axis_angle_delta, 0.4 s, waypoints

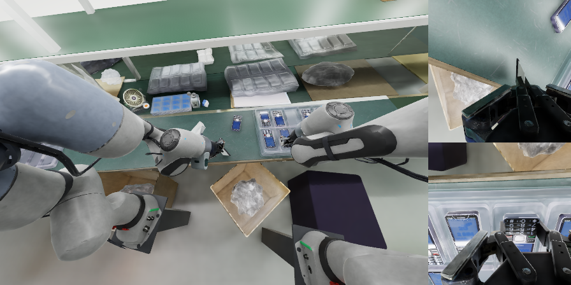R 449 -277 48, 18 3 -98, -19 98 -1, 50. L 335 64 87, 36 -35 -87, 63 -60 50, 3. Camera 57 -7 714, 45 16 -88, 19 -98 -8

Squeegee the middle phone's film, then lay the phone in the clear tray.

right position: -0.1 0.3 -0.3; rotation: 0.15 -0.99 -0.08 1.4; gripper: 0.9
left position: 0.0 0.0 0.0; rotation: -0.20 0.82 0.54 0.1; gripper: 0.0
